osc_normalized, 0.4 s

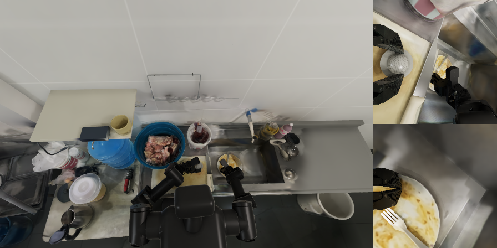R 361 -336 30, 29 14 -95, 56 -83 5, 0. L 348 -93 296, 21 -61 -77, -94 -34 1, 44. Camera 80 26 1596, 45 -2 -89, -4 -100 0

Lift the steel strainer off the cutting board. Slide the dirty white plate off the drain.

[-0.163, 0.211, 0.016, 0.164, 0.157, -0.012, 1.00, -0.021, -0.025, 0.153, 0.004, -0.002, 0.001, 0.28]
